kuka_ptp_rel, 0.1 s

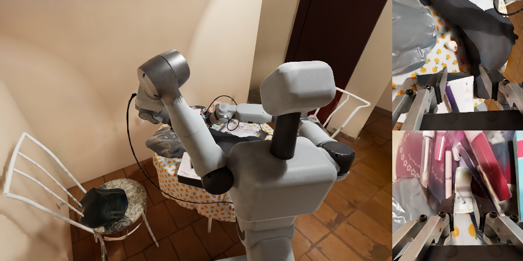R joints -158 -78 117 73 149 -5 45, 656 177 25, 49 44 -75, -2 -86 -52, 25. L joints 70 66 -5 -112 -132 24 58, 381 245 192, 19 -61 -77, -36 -77 53, 45. Camera -443 329 821, 80 -11 -59, -13 -99 -1

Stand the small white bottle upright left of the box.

R: PTP_REL {A1 0.25, A2 0.83, A3 0.05, A4 2.44, A5 0.15, A6 1.25, A7 0.92}
R: GRIP(0.0)
L: PTP_REL {A1 1.70, A2 -0.70, A3 -1.22, A4 2.17, A5 0.36, A6 0.34, A7 1.30}
L: GRIP(46.0)
